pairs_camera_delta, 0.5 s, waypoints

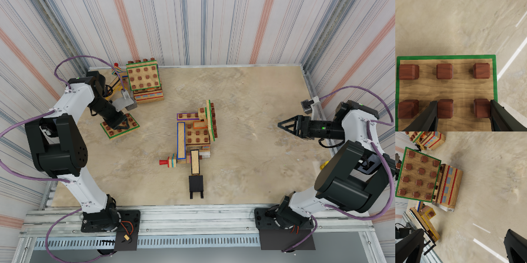R 304 -16 769, -76 -8 64, 63 15 76, 69. L -295 -32 881, 30 41 86, 62 60 -51, 45. Camera 845, -1 -49 -87

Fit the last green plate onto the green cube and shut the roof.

R: position x=+0 y=+0 z=+0 grip=+1 | L: position x=+108 y=-58 z=-50 rotation rx=+5.0 ry=-22.3 rz=-23.7 grip=-45
